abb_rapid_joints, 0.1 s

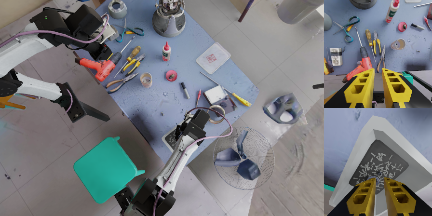R joints 21 123 99 -65 0 -21, 387 -163 52, 1 0 -100, 66 -75 0, 16. L joints -2 79 83 -72 1 -9, 298 296 233, 37 -3 -93, 11 -99 8, 15. Camera 279 -132 903, 11 16 -98, 83 -56 0
T_ROB_R: MoveAbsJ [20.7,123.4,98.7,-64.9,-0.1,-20.5], vmax, fine, tool0;
T_ROB_R: g_MoveTo 16.1;
T_ROB_L: MoveAbsJ [-2.0,79.1,83.1,-72.2,1.3,-9.3], vmax, fine, tool0;
T_ROB_L: g_MoveTo 15.5;

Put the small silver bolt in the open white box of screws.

T_ROB_R: MoveAbsJ [23.6,117.7,100.7,-65.9,0.0,-27.0], vmax, fine, tool0;
T_ROB_R: g_MoveTo 15.4;
T_ROB_L: g_MoveTo 15.3;
